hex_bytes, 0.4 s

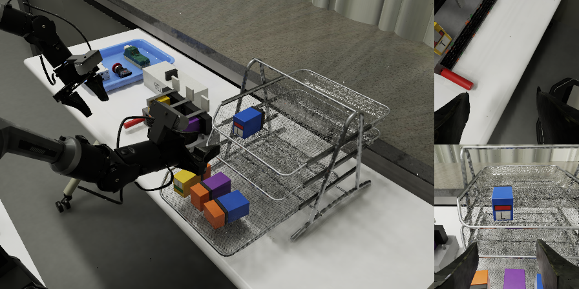R -24 509 675, 73 23 65, 67 -1 -75, 55. L -306 580 925, 53 83 -18, -37 4 -93, 69. Camera 704, 0 61 79, 100 -1 0

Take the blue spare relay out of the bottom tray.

6F78F47BD7BE5578577047FD7FC8007FE7FD8074C2
